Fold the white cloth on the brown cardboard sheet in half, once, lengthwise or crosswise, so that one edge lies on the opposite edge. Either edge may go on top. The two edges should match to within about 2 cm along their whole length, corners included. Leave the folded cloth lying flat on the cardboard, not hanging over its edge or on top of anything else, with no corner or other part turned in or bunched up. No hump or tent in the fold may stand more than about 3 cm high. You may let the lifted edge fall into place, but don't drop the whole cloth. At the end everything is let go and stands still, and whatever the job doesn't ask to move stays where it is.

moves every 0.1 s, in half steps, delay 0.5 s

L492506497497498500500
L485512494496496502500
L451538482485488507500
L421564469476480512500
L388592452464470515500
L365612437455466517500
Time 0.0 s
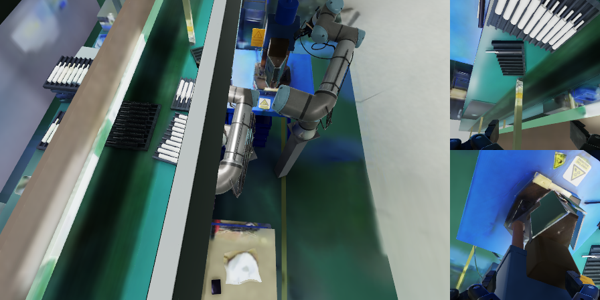C562 R608728556481587545407499464087 L476722505470551581407502464088

L353624424447462515500
L347632412443462513500
L348634400442462507500
L351636392442464504500
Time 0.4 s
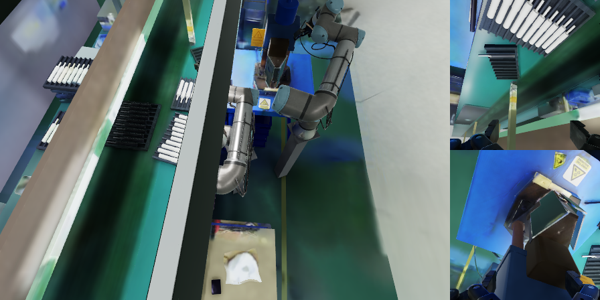C562 R608728556481587545407499464087 L471726504466555576408498460088

L356636382444466498500
L361634375444468496500
L368630365446470490500
L373628359448470486500
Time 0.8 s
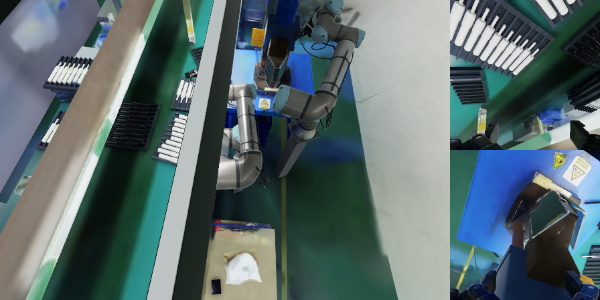C562 R608728556481587545407499464087 L454740495451565558416483449088

L383624349452472484500
L388618342456472482500
L400614332461472479500
L408610325464474478500
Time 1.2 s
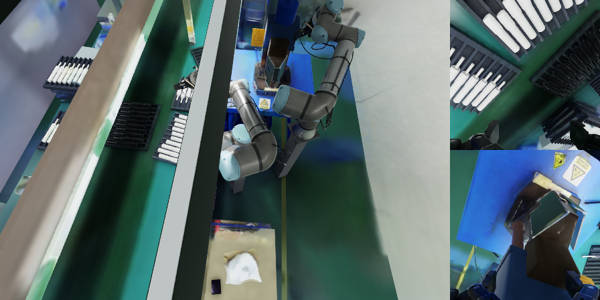C562 R608728556481587545407499464087 L437756482444576533424469443088

L422602316469474477500
L433596309472474477500
L447584299479474477500
L459576293484474478500
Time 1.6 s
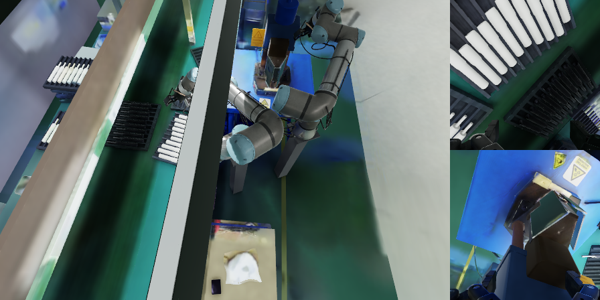C562 R608728556481587545407499464087 L422772464446584509429461441088

L475564288489474482500
L489554283492474484500
L504544282495472486500
L515534280497472490500
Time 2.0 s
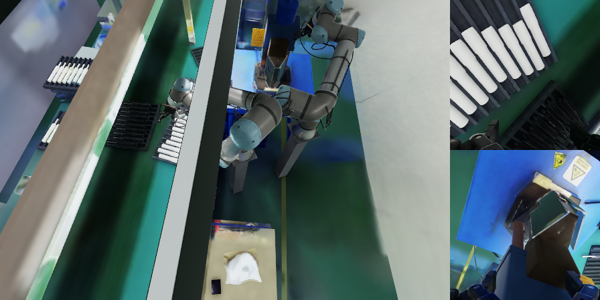C562 R608728556481587545407499464087 L412784443454588491432459439088

L530526281499472492500
L540520281499470494500
L552514282499470494500
L559510285501470496500
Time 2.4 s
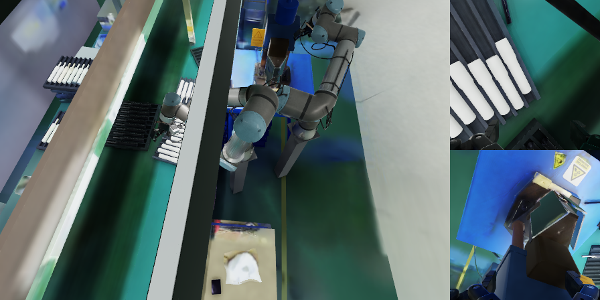C562 R608728556481587545407499464087 L408793417463591482436461434088

L570508288500470497500
L578506289500470497500
L589504295500470497500
L595502297500470497500
